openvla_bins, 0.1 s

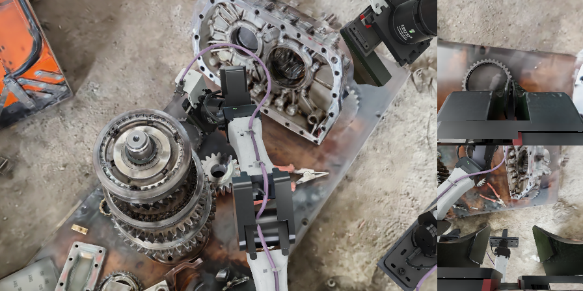R 250 -139 741, -34 3 94, 70 -65 28, 87. L -69 -67 1140, -74 -11 67, 46 -80 38, 7. Camera 1049, 0 -39 -92

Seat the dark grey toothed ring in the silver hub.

128 128 128 128 128 128 255 128 128 128 128 128 128 0
